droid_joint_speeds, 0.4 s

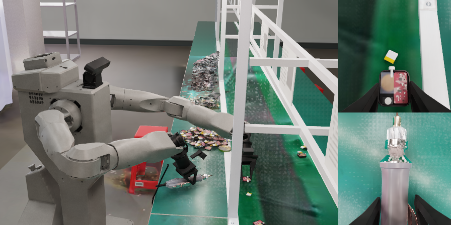R joints -94 -50 100 110 -121 -55 -34, 582 -87 37, 28 26 -92, 65 -76 -1, 41. L joints 80 23 -79 -53 41 29 57, 812 -14 50, 16 -67 -72, -97 -23 -1, 36. Torso joints -590. Base. Camera 925 -1573 906, -27 90 -34, 96 28 0

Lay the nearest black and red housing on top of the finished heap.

[-0.01, 0.00, 0.00, 0.00, 0.00, 0.00, 0.00, 0.71, 0.00, 0.01, 0.00, -0.01, 0.00, 0.01, 0.00, 0.75, 0.000, 0.000, 0.000, 0.000]
